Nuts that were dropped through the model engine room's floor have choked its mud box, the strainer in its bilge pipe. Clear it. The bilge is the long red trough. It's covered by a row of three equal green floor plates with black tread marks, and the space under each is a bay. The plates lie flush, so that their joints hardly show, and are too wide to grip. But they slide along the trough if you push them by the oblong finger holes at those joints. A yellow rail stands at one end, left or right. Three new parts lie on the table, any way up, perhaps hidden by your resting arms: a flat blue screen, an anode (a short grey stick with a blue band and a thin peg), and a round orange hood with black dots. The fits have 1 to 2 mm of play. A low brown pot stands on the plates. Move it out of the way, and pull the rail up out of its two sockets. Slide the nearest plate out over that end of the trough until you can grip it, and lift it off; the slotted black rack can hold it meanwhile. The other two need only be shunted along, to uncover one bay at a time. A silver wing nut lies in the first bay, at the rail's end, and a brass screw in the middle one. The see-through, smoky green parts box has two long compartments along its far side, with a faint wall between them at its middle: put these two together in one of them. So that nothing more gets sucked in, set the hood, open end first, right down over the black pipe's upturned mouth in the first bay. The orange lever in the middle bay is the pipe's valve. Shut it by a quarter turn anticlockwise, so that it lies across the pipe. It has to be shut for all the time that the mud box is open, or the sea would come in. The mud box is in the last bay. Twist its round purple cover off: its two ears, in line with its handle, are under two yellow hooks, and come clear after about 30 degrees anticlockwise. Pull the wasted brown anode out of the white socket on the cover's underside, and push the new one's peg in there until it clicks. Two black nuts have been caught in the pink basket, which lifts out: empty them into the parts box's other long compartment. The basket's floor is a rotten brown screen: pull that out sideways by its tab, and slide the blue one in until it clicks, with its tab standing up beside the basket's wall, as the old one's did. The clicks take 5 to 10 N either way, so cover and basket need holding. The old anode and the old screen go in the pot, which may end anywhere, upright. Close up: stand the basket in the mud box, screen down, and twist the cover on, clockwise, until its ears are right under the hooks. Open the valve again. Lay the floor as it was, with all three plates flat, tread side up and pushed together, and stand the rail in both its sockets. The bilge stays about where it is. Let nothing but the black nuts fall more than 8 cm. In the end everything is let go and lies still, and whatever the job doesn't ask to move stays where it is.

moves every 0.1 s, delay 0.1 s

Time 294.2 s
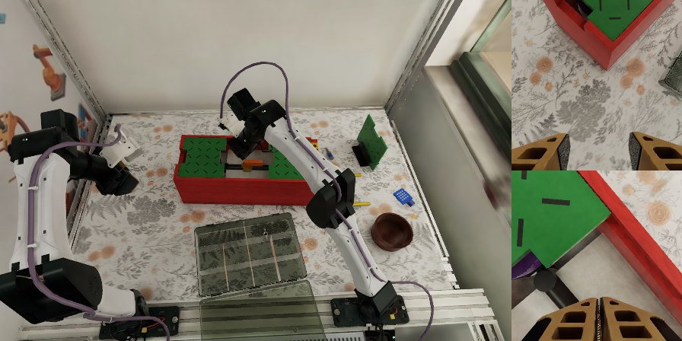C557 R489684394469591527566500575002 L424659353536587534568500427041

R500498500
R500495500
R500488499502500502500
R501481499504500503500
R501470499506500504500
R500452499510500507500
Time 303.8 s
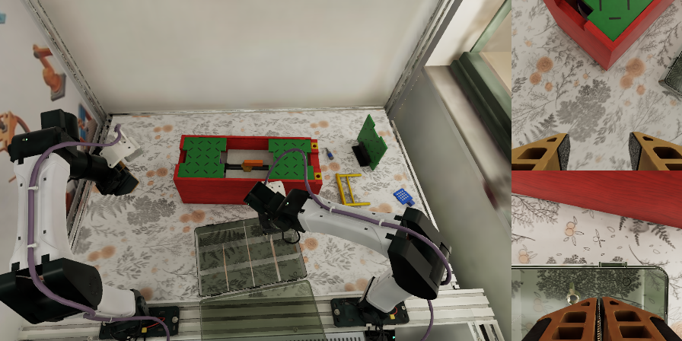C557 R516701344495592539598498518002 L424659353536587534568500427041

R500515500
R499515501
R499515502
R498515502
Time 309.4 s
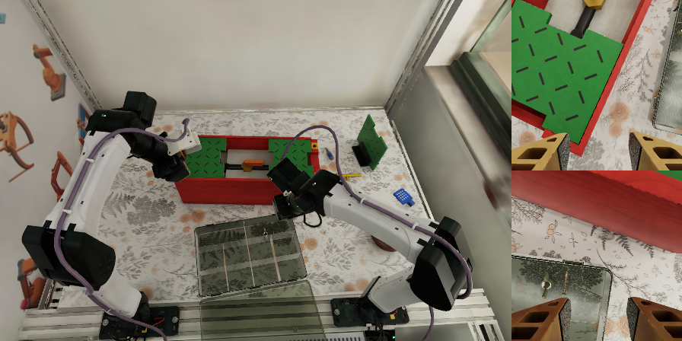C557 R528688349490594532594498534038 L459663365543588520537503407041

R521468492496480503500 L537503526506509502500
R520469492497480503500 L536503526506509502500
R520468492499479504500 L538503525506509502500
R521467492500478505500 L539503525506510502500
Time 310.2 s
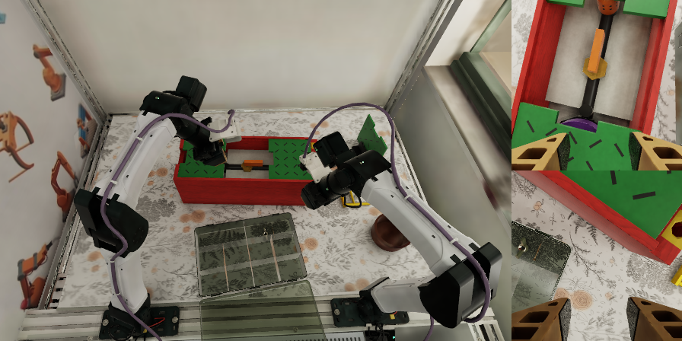C557 R544676351479594527582502558038 L483664378547586518517511402041

R514469492505480506500 L526510510501509504500
R515468491506478507500 L524511510501509504500
R510471491506482506500 L517510507501507504500
R507472491506483506500 L516516504500506504500
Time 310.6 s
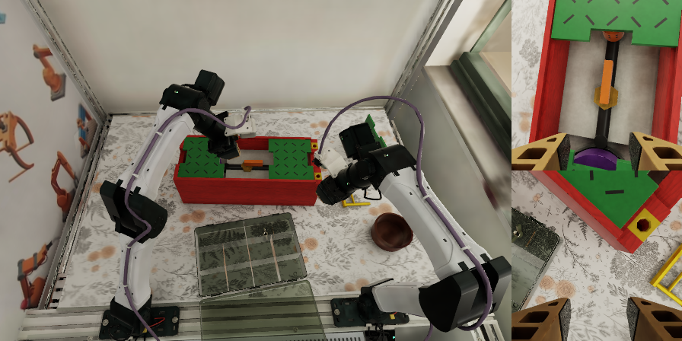C557 R551671353474593528575501566038 L491665383548586517510514402041

R502475489506484506500 L514518503500506504500
R503476491505485506500 L515517507501506503500
R502478491505488506500 L514517507501505503500
R498479491505489506500 L511517505500504503500
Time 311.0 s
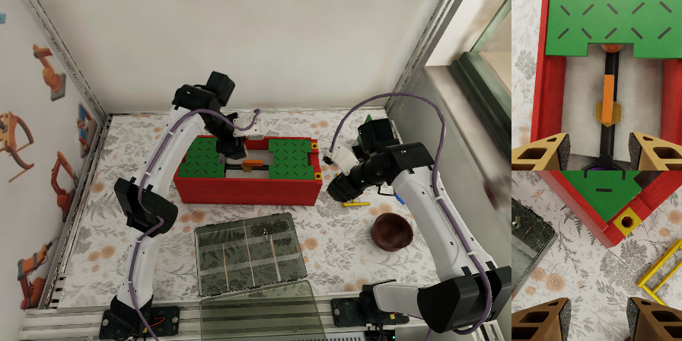C557 R555668353470591528568500573038 L495668384548586515504515401041

R496481490504491506500 L508515503500504503500
R495481491503492505500 L507514503501504503500
R495481492503493505500 L507514503501503503500
R495481492503493505500 L507514503501503502500
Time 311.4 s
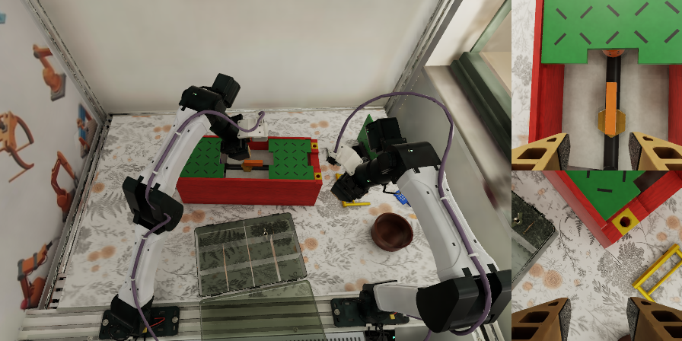C557 R556666353467590529564499577038 L498671385548587513501515401041

R495484492503495505500 L506514504501502502500
R494485492502495505500 L505516505501502502500
R494486492502496505500 L505516505
R494486492502496505500 L505514505
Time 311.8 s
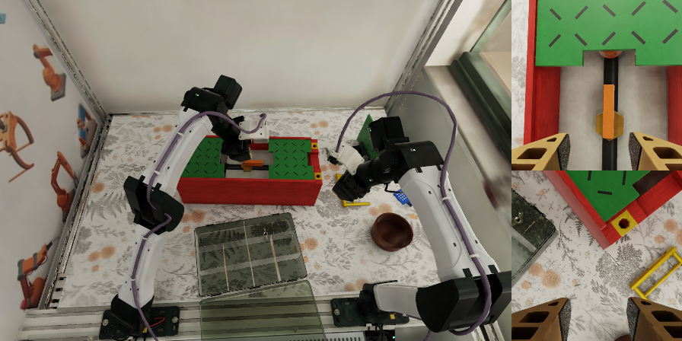C557 R556666353466590529563498578038 L498673384547587512500514401041

R494486492502496505500 L505509505
R493486492502496505500 L505504505503502501500
R493486492501497505500 L504503505503502501500
R493486492501497505500 L504503505503501501500
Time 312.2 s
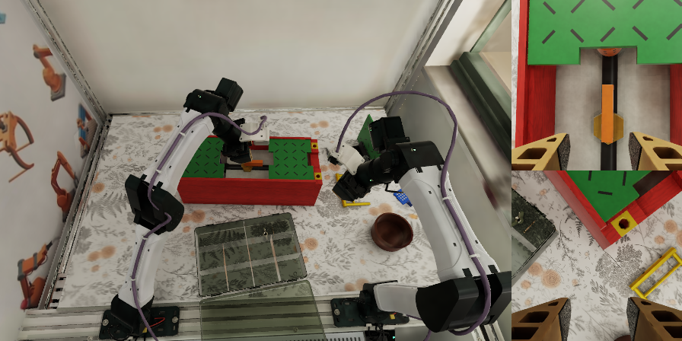C557 R556666353466590529562498578038 L499674385547588511500513401041

R493486492501497505500 L504504504
R493486492501497505500 L503505504
R493486492502497505500 L503505504
R493486492502497505500 L503505504
R495487493502497504500 L503505504
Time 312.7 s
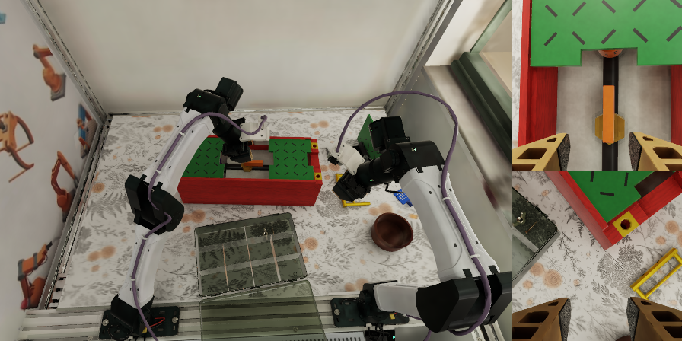C557 R556665353465589529562499579038 L499674385547587512500513401041

R496489494501497504500 L503505504
R496490495501498503500 L503505504
R496490495501498503500 L503505504
R496491495501498503500 L503505504
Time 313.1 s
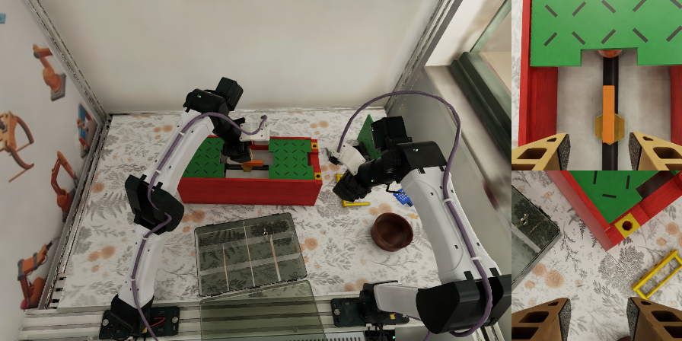C557 R556664352464589529562499579038 L499674385547587512500513401041

R496491495501498503500 L503505504
R496491495501498503500 L503505504
R496491495501498503500 L503505504
R496491495501498503500 L503505504
R496492496501498502500 L503505504
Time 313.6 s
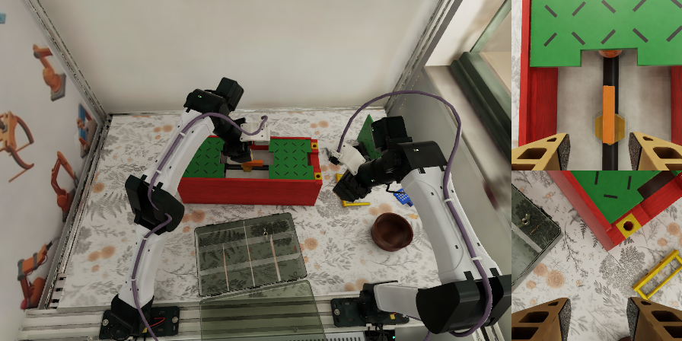C557 R556664352463588528561500579038 L499674385547588512499514401041

R497494497 L502505504
R499497498 L502505504
L502505504
L502505504
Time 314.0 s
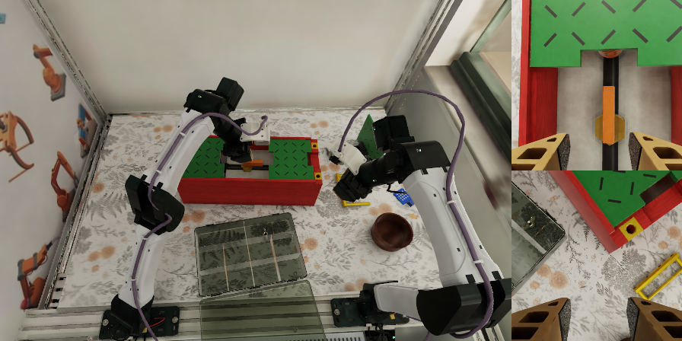C557 R555662351462588529560500580038 L499674385547588512499514401041

L502505504
L502505504
L503507503501501501500
L503510503500501502500
L504517502498501503500
L505524500497501504500
L505528499496501505500
L504528499496501504500
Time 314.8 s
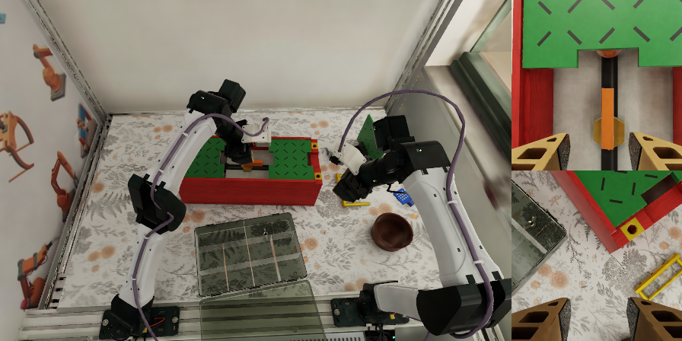C557 R555662351462588528560500580038 L500677384546588510499512401041

L503528500497500504500
L502527501497500504500
L503522503499500503500
L504516504
